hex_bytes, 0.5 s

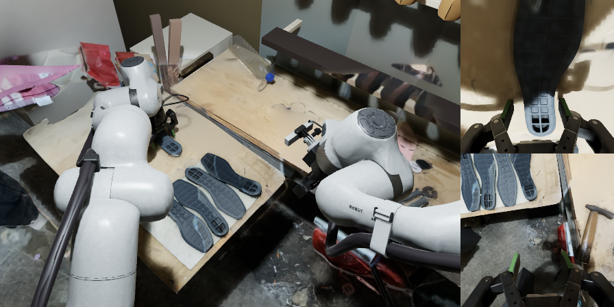R 201 844 464, -16 97 18, 75 0 67, 66. L -235 1070 758, 12 99 -11, 74 -1 67, 71. Camera 1087, 0 83 55, 100 0 0

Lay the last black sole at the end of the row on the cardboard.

8008008008008008003CA8007FF8057FC81180236F
